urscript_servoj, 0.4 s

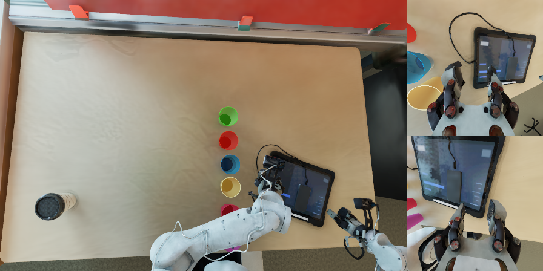R joints -139 -47 133 -121 -17 2 60, 246 -432 91, 43 20 -88, -13 -95 -28, 52. L joints 45 -93 -27 -88 54 52 -68, 391 -149 126, 39 -35 -85, -28 -93 25, 53. Camera 448 199 1008, 12 -10 -99, -1 -99 10
servoj([-2.4215, -0.8188, 2.3169, -2.1106, -0.2931, 0.0424, 1.0404]) # right
rq_move(144) # right
servoj([0.7879, -1.6290, -0.4736, -1.5441, 0.9373, 0.9025, -1.1885]) # left
rq_move(143) # left

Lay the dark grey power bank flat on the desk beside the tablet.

servoj([-2.2478, -0.6684, 1.9432, -2.3104, -0.5610, 0.6029, 0.9864]) # right
rq_move(96) # right
servoj([0.8617, -1.2916, -0.6139, -1.8870, 0.8957, 0.6943, -1.2213]) # left
rq_move(144) # left
